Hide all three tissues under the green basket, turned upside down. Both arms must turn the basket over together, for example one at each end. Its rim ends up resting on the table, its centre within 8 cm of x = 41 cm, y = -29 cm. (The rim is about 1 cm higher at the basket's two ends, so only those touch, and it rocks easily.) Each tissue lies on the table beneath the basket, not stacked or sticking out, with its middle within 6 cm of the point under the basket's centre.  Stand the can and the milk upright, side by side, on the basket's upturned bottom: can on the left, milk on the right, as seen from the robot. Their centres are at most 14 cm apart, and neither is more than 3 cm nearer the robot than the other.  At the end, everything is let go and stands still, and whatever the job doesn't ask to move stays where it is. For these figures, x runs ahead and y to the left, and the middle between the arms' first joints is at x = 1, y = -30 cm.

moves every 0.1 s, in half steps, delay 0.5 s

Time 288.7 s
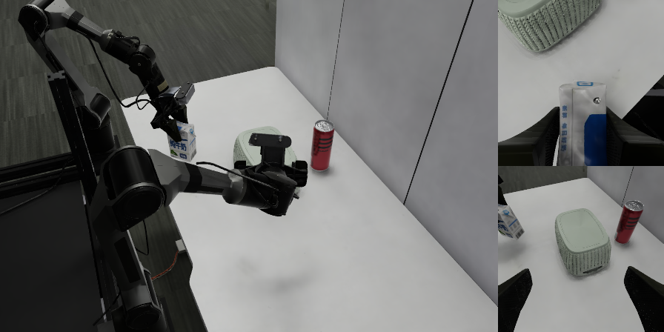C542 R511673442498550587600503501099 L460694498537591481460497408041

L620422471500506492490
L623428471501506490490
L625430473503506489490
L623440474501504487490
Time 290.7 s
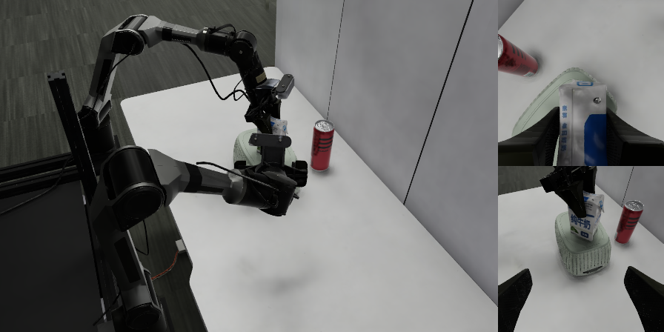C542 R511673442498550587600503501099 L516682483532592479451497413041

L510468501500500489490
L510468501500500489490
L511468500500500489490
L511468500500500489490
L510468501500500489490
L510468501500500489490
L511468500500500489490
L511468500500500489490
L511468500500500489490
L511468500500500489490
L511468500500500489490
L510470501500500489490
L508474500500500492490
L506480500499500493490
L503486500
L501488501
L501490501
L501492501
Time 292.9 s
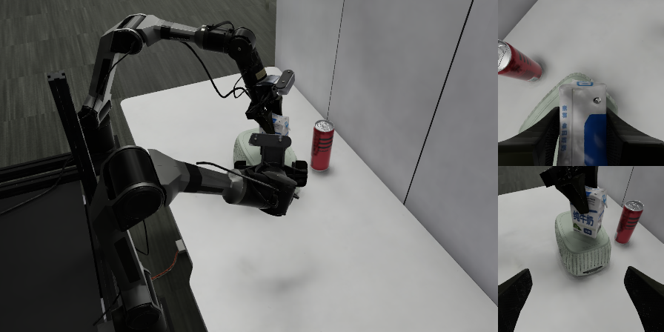C542 R511673442498550587600503501099 L517680483535591479451499413041

L497516503494498500490
L500516503
L501514501
L500512500
L499510501
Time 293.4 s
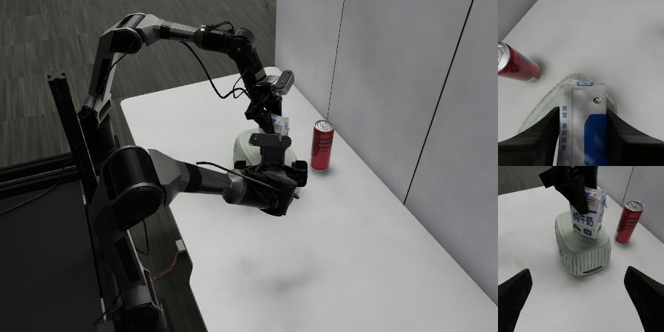C542 R511673442498550587600503501099 L517681483536590477450497413041

L497512503
L497514503
L497512503
L497510503
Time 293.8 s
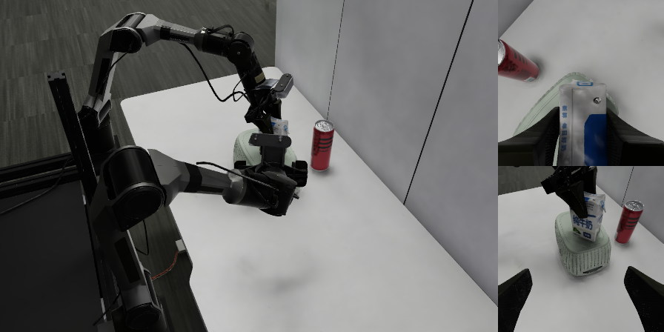C542 R511673442498550587600503501099 L517683483536590476450497413041

L497508503497500500540
L499506504497500500540
L497508503499498501536
L493514504499498504517
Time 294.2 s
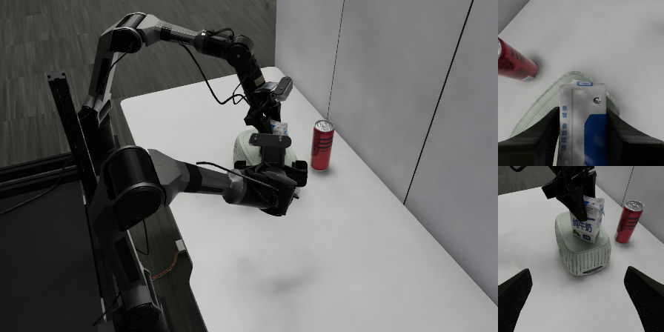C542 R511673442498550587600503501099 L517685483536590476450497413041

L491518503500498506505
L490518504500498506500
L490518504500498508500
L489518506500498508500
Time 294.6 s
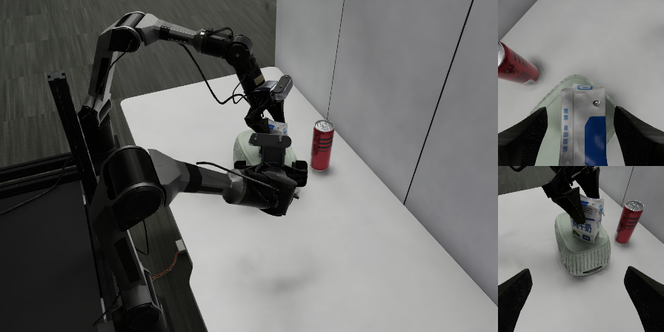C542 R511673442498550587600503501099 L518684483539589475450498413082

L484504507500500508500
L480490511500500508500
L472468517499500507500
L469448522499498507500
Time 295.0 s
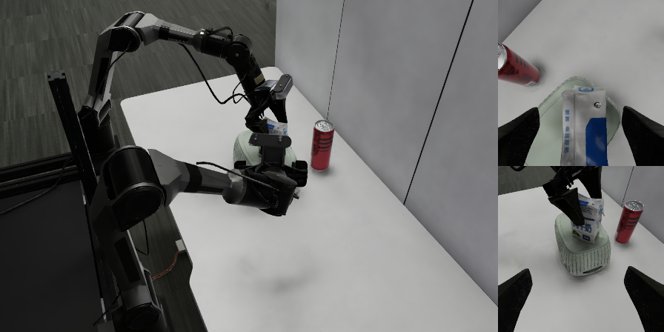C542 R511673442498550587600503501099 L518683483539589475450498413086

L483436539494500500500
L498432555489502494500
L535460578483502483505
L566486592478504474505
L586528590476504467507
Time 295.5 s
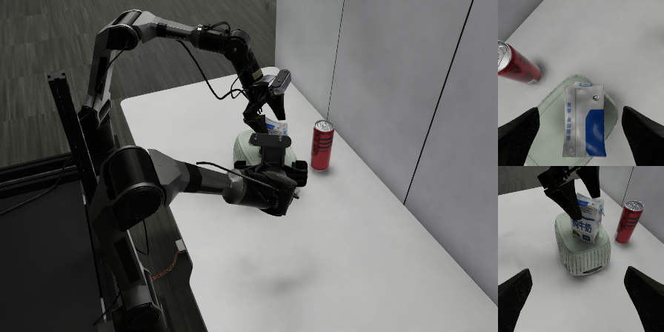C542 R511673442498550587600503501099 L516678485540588475450498413086

L594560581479504465500
L583588559485502470506
L568606543489500480500
L552602522493500490500
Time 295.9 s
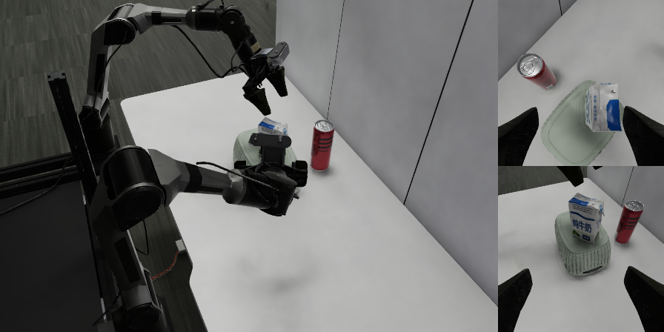C542 R511673442498550587600503501099 L521667496549581468449497414090

L541592507496500496500
L528574497
L521560490
L511540492496498504500
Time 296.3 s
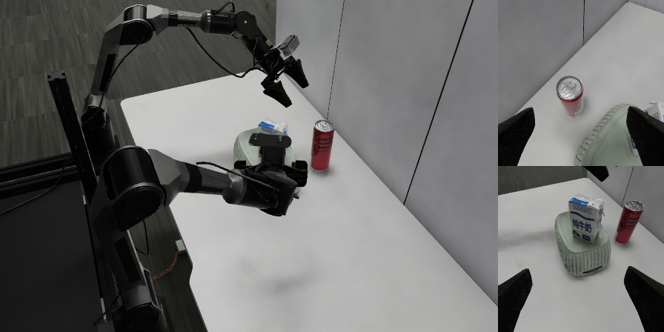C542 R511673442498550587600503501099 L536675508564566461448500415098

L503526492496500504500
L499520493496500504500
L497520494496500504500
L497520494497500506500
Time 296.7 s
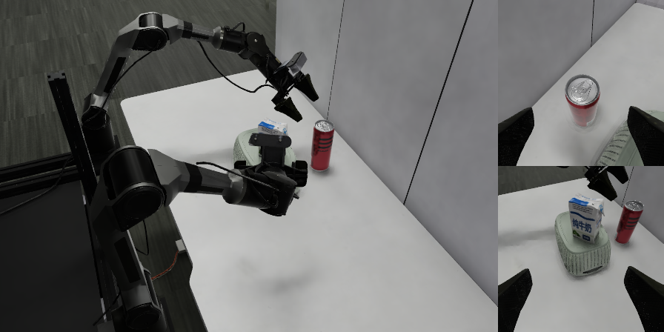C542 R511673442498550587600503501099 L542686510567564461448502414098

L494520494496502507500
L494522494496502507500
L494522494496502507500
L494524494496502507500
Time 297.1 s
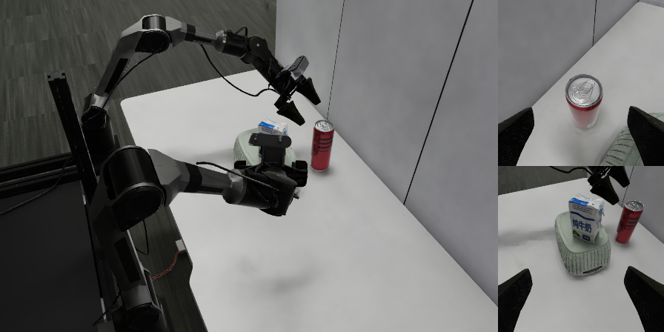C542 R511673442498550587600503501099 L543687509568563462449502414098

L494524494496502507500
L492524494496502507500
L492522494496502507500
L493522493496502507500
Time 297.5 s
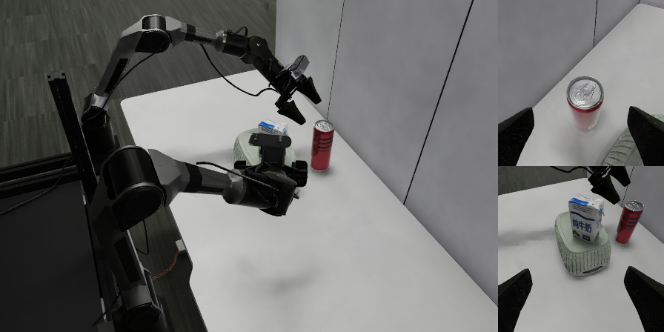C542 R511673442498550587600503501099 L543686509568563462449503414098

L492524494496502507500
L492524494496502507500
L492522494496502507500
L492524494496502507500
L492524494496502507500
L492524494496502507500
L492524494496500507500
L493524496494500508500
L493522496496500507500
L493522496496502507500
